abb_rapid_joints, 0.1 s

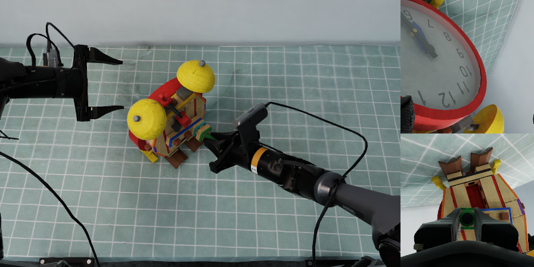R joints 32 92 -33 -37 -29 42, 298 -26 119, 51 70 -50, -67 69 28, 16. L joints 8 93 -70 -61 67 -46, 372 176 232, 33 -74 -59, 88 1 48, 84. Camera -7 -3 852, 40 0 -92, 1 -100 0
T_ROB_R: MoveAbsJ [32.4,92.4,-33.0,-36.8,-29.1,41.7], vmax, fine, tool0;
T_ROB_R: g_MoveTo 16.4;
T_ROB_L: MoveAbsJ [7.6,93.0,-70.2,-60.7,66.6,-46.5], vmax, fine, tool0;
T_ROB_L: g_MoveTo 84.1;

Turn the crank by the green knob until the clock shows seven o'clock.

T_ROB_R: MoveAbsJ [32.3,91.3,-33.4,-37.8,-28.8,41.7], vmax, fine, tool0;
T_ROB_R: g_MoveTo 11.0;
T_ROB_L: g_MoveTo 84.9;
